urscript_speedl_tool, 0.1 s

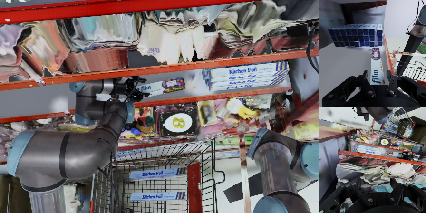R 378 683 483, -22 85 48, -94 -7 -32, 87. L -60 1192 538, 80 58 18, 23 0 -97, 62. Camera 1226, 0 94 35, 100 0 0

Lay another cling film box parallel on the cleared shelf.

speedl(in_tool([0.000, 0.000, 0.000, 0.00, 0.00, 0.00]), a=5) # right
rq_move(1) # right
speedl(in_tool([-0.017, -0.001, 0.014, 0.01, -0.08, 0.01]), a=5) # left
rq_move(74) # left
